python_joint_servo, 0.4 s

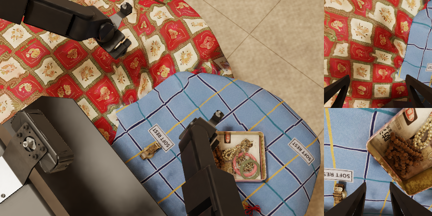R joints -41 9 87 -58 -75 -40 54, 397 -56 82, -3 0 -100, 19 -98 0, 38. L joints 47 -54 -86 95 93 46 -37, 387 327 208, 19 2 -98, 12 -99 1, 89. Camera 137 -203 1285, 21 25 -95, 77 -64 0
right.servo_j([-0.717, 0.162, 1.515, -1.020, -1.308, -0.700, 0.942])
right.gripper.move(0.038)
left.servo_j([0.823, -0.945, -1.497, 1.665, 1.624, 0.807, -0.648])
left.gripper.move(0.089)

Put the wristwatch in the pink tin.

right.servo_j([-0.625, 0.012, 1.431, -0.991, -1.400, -0.893, 0.981])
left.gripper.move(0.090)
